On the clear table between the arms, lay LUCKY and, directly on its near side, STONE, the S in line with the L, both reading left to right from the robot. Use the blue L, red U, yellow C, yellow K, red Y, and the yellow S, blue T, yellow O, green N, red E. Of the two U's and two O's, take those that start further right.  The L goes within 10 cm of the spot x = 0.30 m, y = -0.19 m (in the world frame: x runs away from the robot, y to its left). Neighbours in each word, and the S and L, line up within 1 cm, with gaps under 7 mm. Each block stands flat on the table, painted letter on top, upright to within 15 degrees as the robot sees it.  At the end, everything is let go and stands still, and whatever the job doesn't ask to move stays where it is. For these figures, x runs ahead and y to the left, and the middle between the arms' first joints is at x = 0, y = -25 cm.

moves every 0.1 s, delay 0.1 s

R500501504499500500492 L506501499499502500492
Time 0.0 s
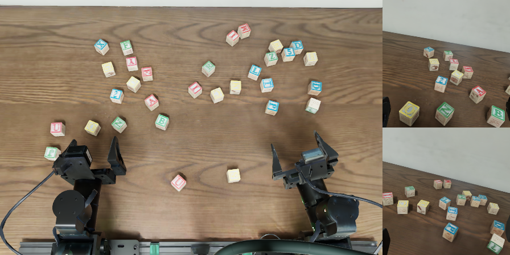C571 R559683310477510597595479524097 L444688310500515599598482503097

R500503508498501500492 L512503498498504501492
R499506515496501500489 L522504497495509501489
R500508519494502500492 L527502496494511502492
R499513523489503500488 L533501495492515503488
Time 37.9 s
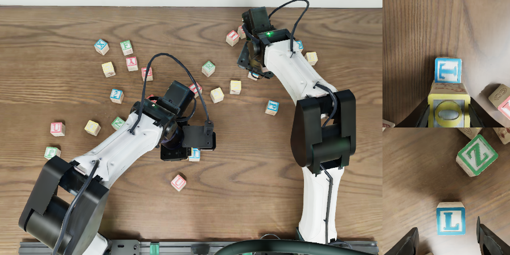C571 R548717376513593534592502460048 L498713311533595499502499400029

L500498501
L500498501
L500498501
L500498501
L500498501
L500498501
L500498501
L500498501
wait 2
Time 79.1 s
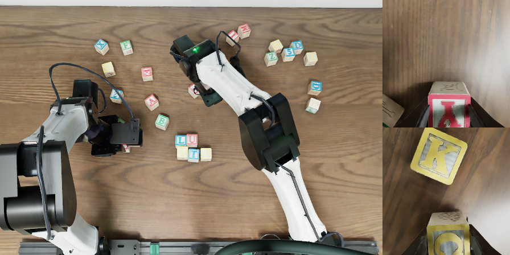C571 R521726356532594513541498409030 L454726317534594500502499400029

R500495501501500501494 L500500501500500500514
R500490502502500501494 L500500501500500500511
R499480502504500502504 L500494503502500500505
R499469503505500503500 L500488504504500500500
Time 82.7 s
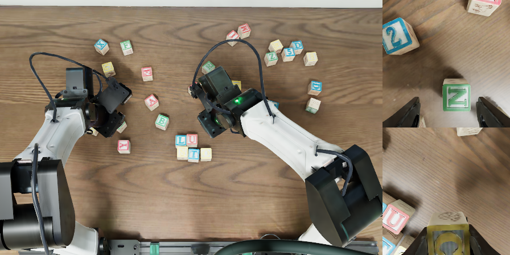C571 R514711332482595527578497563030 L448717335520593532581503441047

R493494480503468502500
R494495480503468502500
R494497481503469502500
R495498483503471503500
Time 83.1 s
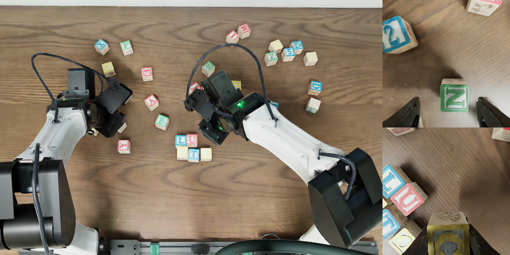C571 R512712327475595521556496582030 L449717334519593532582503442047

R496497485503476503500
R498498488503476503500
R498499490503474503500
R499499492502479503500
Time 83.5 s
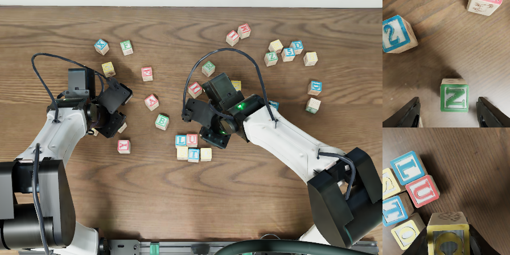C571 R510713324470594516533495594030 L449717334519593532582503443047

R499501491502477503500
R499503491501475503500
R500504492500475502500
R500504492500477502500
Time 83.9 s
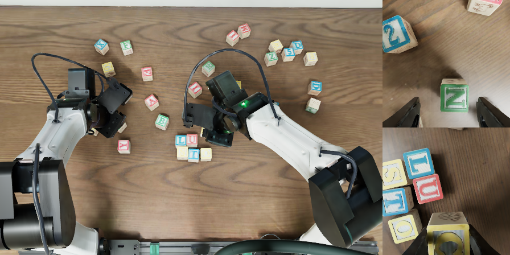C571 R510713324467593512516493599030 L449717334519593532582503443047

R498499495500484503500
R496494498501489503500
R496494499500494503500
R497495498500496503500
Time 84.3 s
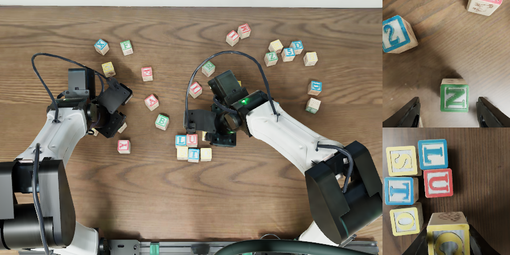C571 R511715323466594507502493600030 L449717334519593532582503443047

R497496498499497503500
R498496498499497503500
R498496498
R499497499
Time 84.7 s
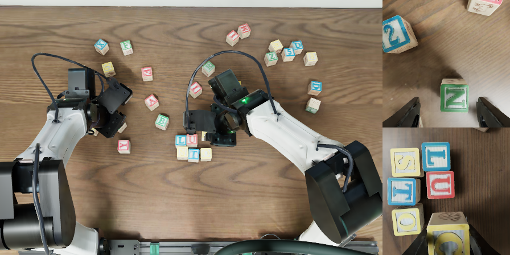C571 R510714322464593506499494600030 L449717334519593532582503443047

R499497500
R499497500
R500498501
hold
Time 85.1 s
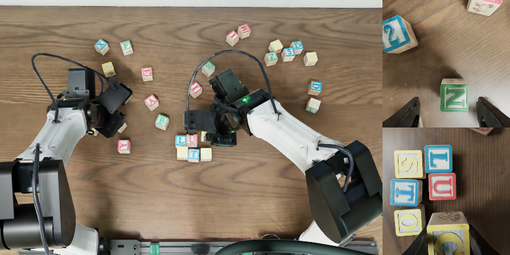C571 R510714322463593505498494600030 L449717334519593532582503443047

hold
R499503500 L501502499499500500500
R499506500499501499500 L502505498498501500500
R498513500498501498500 L503511497497501500500
R498520500497501498500 L503516497495501500500
R498519500497501498500 L502516496495501500500
R497517500498501498500 L501518496494500500500
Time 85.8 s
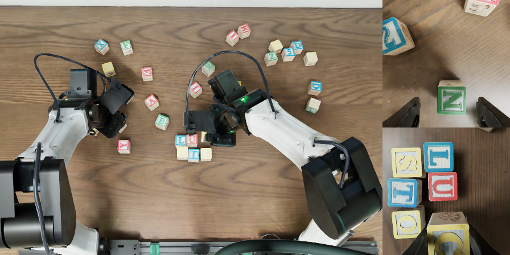C571 R510717322464593503498496600030 L450718334520593531581502442047

R496515499498501498500 L500516498495500500500
R496516500 L500517498495500500500
R497513500 L499514499496500500500
R496512499499501499500 L499512499497500500500
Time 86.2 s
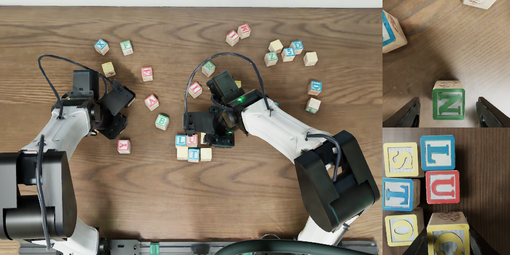C571 R510720322465594501499498600030 L450722334520594528581500442047

R496512498 L500513499497500500500
R495514497498501498500 L500514498496500500500
R495514496498501498500 L499515497495500500500
R495513496 L500514497496500500500
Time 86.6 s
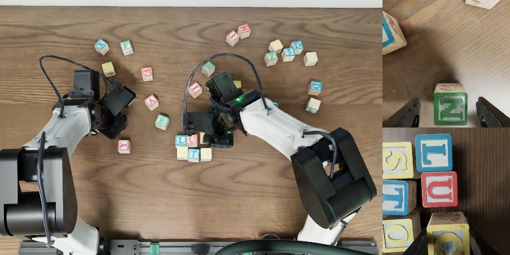C571 R510722322465594501499499600030 L450723334520594528581500442047

R495510497 L499511498497500500500
R496509496 L499510498497500500500
R497509496 L500510497496500500500
R497509496 L500510497497500500500
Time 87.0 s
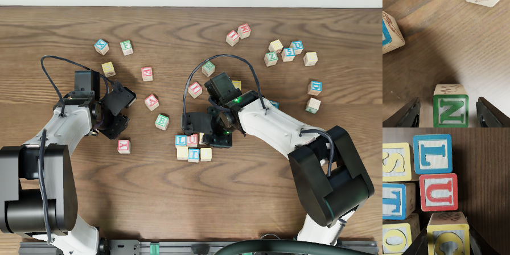C571 R509723323465594501500499600030 L450724334520594527581500442047

R497509495 L500509497497500500500
R497508496 L499508497497500500500
R499507495 L499507497
R501506497 L500504498
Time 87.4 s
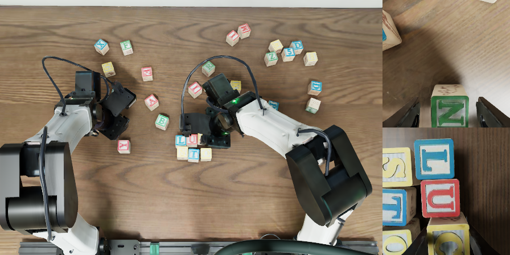C571 R508724322465594500499499600030 L450726334520595525581499442047

R502504498
R503504497
R502503497
R502503497
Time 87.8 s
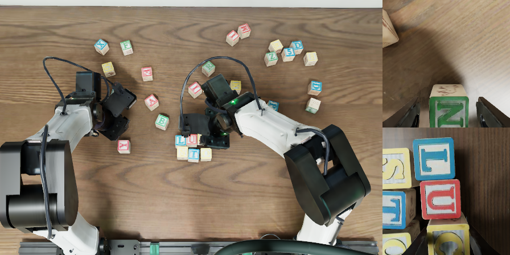C571 R508725322466594501500499600030 L450726333520595525581498442047

R501502498
hold
hold
hold
R500502500499499500500 L500500500500500500480
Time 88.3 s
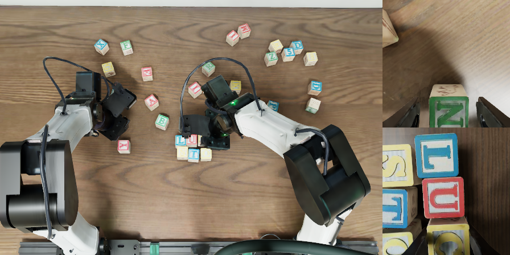C571 R508725322466594500500500600030 L450726333520595525581498442047

R500504500 L500500500500500500480
R500503500499499500508 L500501500500500500485
L500501500500500500493
R499499501500500501514 L500495501501500500494
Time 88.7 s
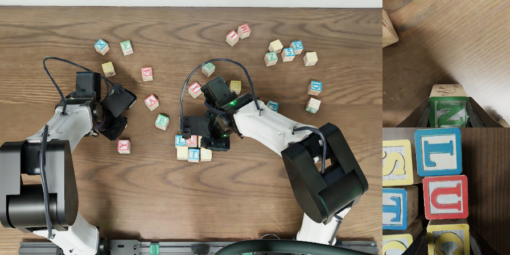C571 R509726321467594499500501600030 L450726333520595525581498442029

R499499501500500501507 L500490503503500500494
R499494502501500501500 L500479504506500500504
R498488503502499502500 L500469505508500500500
R497478504504500503500 L500459506511500500500
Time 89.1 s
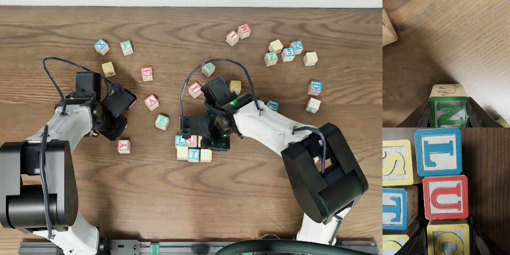C571 R509726321467594499500501600037 L450725333520595525581498442029

R497468504506500504500 L500453507513500500500
R497456504508499506500 L504456504510501500500
R497449505510499507500 L509460501507502500500
R501458511508504505500 L519467500506505500500
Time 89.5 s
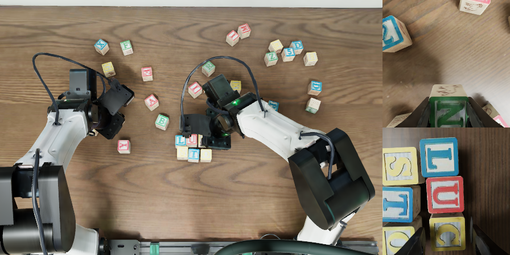C571 R508721322465594502500497600037 L450716332520593530581502441029

R506470516505508503500 L526468502507506500500
R512479523502516502504 L531471501506509500500
R515480532502523502500 L532475499506510500500
R518480539502528502506 L532478499505511500500
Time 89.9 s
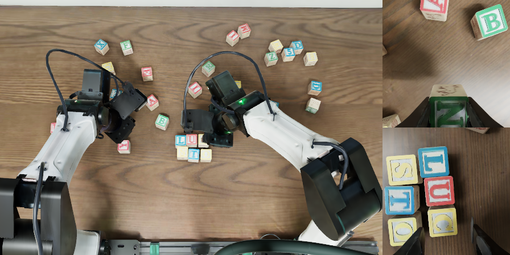C571 R510716323464593506507496600039 L459712328522594527574501433029

R518482540502530501500 L532479498505512500500
R518484540502530501505 L532480498505514499500
R519488540502531501500 L533480498505515499500
R520490541501531501500 L534481497505516499500
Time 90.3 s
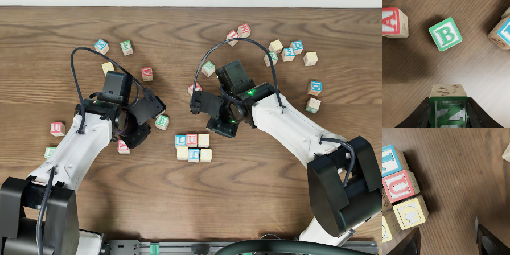C571 R515713332467593515533496594046 L470711324525595521564500423029

R521491540501531501500 L536482497505516499500
R521490541501531501506 L536483497504516498500
R521490540502531501506 L536485496503516498500
R521489541502532502500 L537487495502516499500
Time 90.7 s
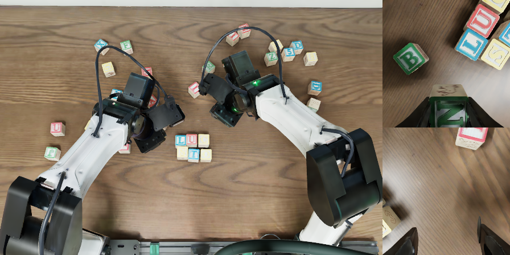C571 R520714341473594522558498581051 L480710320527595516549501413029

R522489540502532502500 L538489494501517499500
R523489541502532502500 L538490494501517498500
R524489540502532501500 L538490494501517498500
R524491538502531501500 L537490493501516498500
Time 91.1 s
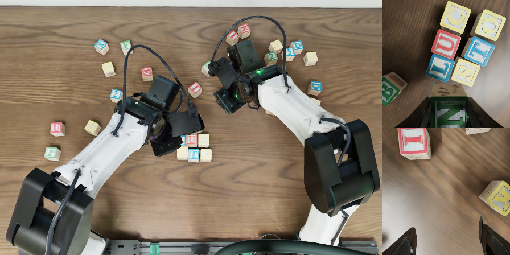C571 R525714351479593528579499562052 L491709316528596509533500405029

R523493533502529501500 L535490494501515498500
R520493527501524501500 L528490497501511497500
R517496523501522500500 L524493499501510497500
R515497521502521500500 L521496500501509497500
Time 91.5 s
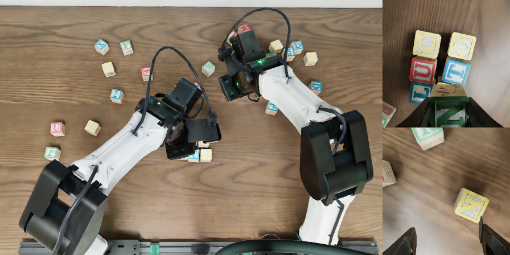C571 R529714358485594532591500541052 L500710313527596504518499402029

R514498518502520500500 L519497499501509497500
R513496516502517500500 L517496500501508497500
R511495516503518500500 L515495502501507496500
R510495515504520501500 L514496504501507496500
